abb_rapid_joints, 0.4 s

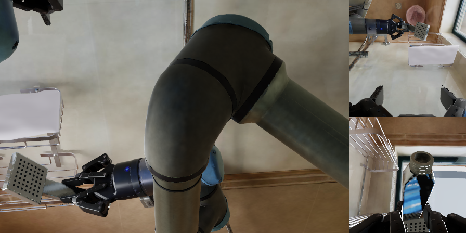R joints -35 -159 -111 69 117 -11, 394 220 198, 11 94 -33, -99 11 -4, 34. L joints -76 -55 -113 -76 83 14, 376 226 670, 46 -1 -89, 2 100 0, 87. Camera -242 69 1167, 64 -7 -76, -11 -99 0
T_ROB_R: MoveAbsJ [-35.4,-159.3,-111.2,68.6,116.6,-11.5], vmax, fine, tool0;
T_ROB_R: g_MoveTo 33.9;
T_ROB_L: MoveAbsJ [-75.9,-55.0,-113.1,-75.8,82.6,14.4], vmax, fine, tool0;
T_ROB_L: g_MoveTo 87.0;

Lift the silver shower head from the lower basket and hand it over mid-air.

T_ROB_R: MoveAbsJ [-35.3,-162.7,-120.4,96.1,107.6,-13.7], vmax, fine, tool0;
T_ROB_R: g_MoveTo 0.0;
